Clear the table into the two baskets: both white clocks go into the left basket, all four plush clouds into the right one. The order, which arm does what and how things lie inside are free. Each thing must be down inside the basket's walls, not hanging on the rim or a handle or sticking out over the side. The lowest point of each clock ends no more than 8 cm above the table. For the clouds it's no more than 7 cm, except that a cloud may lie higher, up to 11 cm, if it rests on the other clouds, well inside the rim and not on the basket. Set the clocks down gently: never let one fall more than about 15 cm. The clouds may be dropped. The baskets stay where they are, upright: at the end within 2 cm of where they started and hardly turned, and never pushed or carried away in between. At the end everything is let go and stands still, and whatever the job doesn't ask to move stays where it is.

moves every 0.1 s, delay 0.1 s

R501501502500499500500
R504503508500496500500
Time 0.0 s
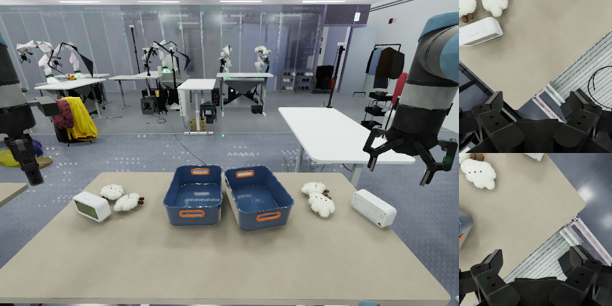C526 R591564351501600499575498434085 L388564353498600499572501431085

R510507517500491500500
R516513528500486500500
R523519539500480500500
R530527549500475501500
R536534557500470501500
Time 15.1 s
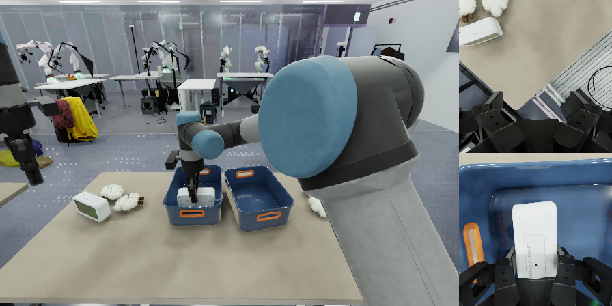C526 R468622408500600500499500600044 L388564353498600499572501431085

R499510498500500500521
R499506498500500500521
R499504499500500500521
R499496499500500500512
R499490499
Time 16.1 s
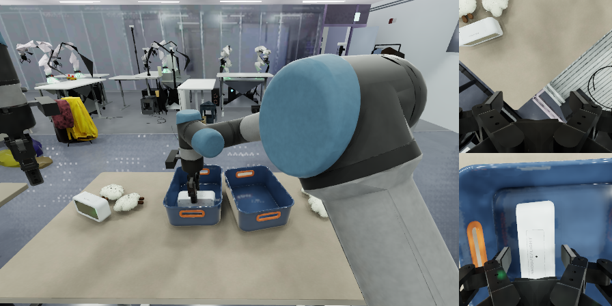C526 R468617408501600499499501600065 L388564353498600499572501431085

R498470500501500501520
R498479501501500501505
R499486501
R499489501
R499491501
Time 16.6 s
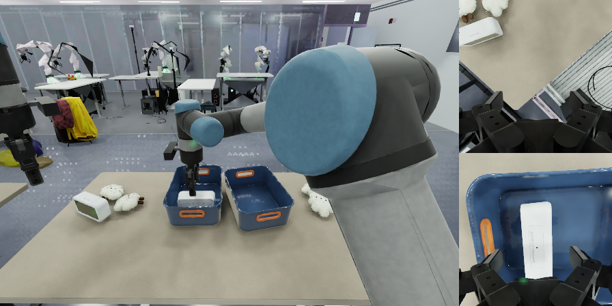C526 R468612407500600499499501600085 L388564353498600499572501431085

R499492501
R499494501
R499496501
hold
hold
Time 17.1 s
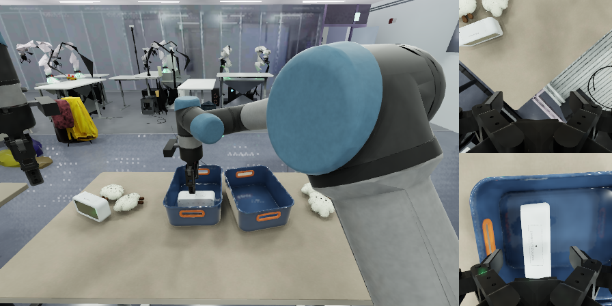C526 R467609408500600500499500600085 L388564353498600499572501431085

hold
R500502500
R500503499
R500503499
R501502499
R501502499
R501502499
R501502499
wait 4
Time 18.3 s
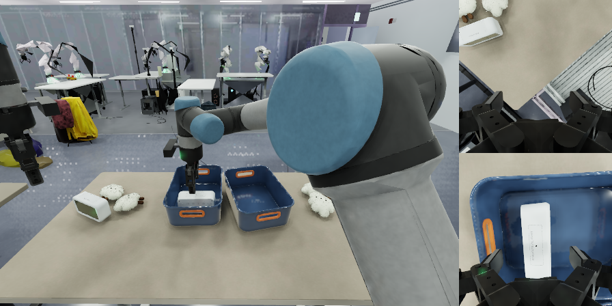C526 R468610408500600500499500600085 L388564353498600499572501431085

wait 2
R511500509500502500500
R543501529500506500500
R591501555500512500500
R646502578500519500500
R630501567500517500500
R600500548500513500500
R628501549500517500500
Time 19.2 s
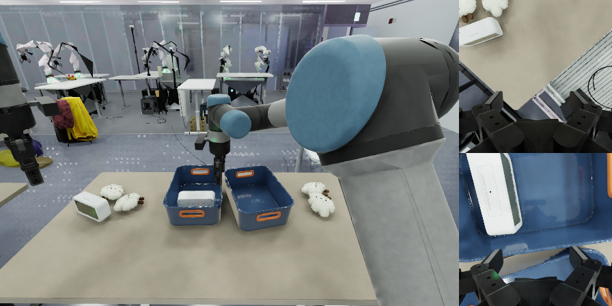C526 R498611424500600499513501599085 L388564353498600499572501431085

R599500535500513500500
R647501542500519500500
R618500531501515500500
R653501529501519500500
R618500519501515500500
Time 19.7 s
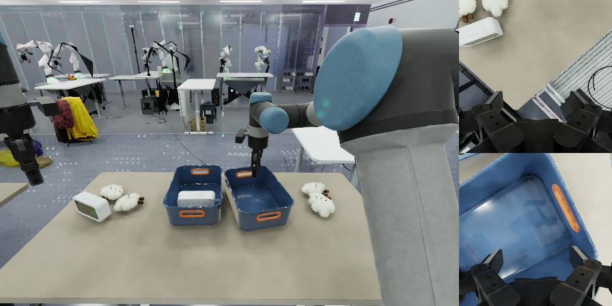C526 R533612435500600499529501596085 L388564353498600499572501431085

R639501513500517500500
R604500507500513500500
R610501503500514500500
R592500499500512500500
R568500498500509500500
